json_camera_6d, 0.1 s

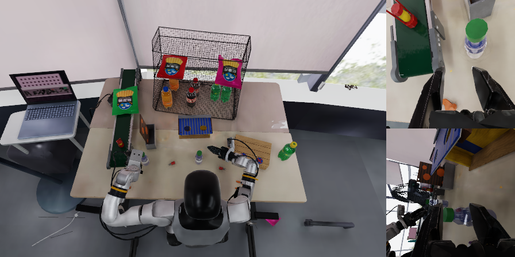R 87 103 1110, -86 -28 44, 34 33 88, 33. L -284 172 1067, -17 -12 98, 95 23 20, 35. Camera 1126, 2 -51 -86
{"right": {"position": [0.087, 0.103, 1.110], "rotation": [0.386, -0.903, 0.187, 0.344, 0.329, 0.879], "gripper": 0.033}, "left": {"position": [-0.284, 0.172, 1.067], "rotation": [0.249, -0.966, -0.073, 0.953, 0.231, 0.195], "gripper": 0.035}}

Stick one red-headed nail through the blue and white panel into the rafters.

{"right": {"position": [0.096, 0.115, 1.118], "rotation": [0.228, -0.961, 0.156, 0.451, 0.246, 0.858], "gripper": 0.034}, "left": {"position": [-0.261, 0.184, 1.073], "rotation": [0.373, -0.927, 0.040, 0.921, 0.375, 0.107], "gripper": 0.035}}
